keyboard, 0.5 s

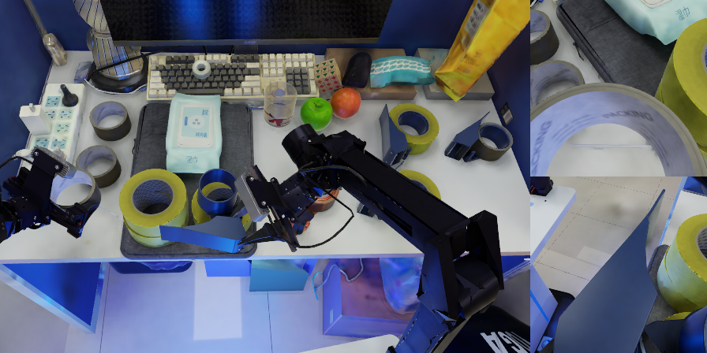R -4 690 301, -79 49 -37, -43 -2 90, 41. L -314 721 379, 42 62 67, 85 0 -53, 86. Camera 858, 5 86 51, 100 -6 0

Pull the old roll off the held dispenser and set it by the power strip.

R> x41 L> a38 f51 w29 q9 l1 x41
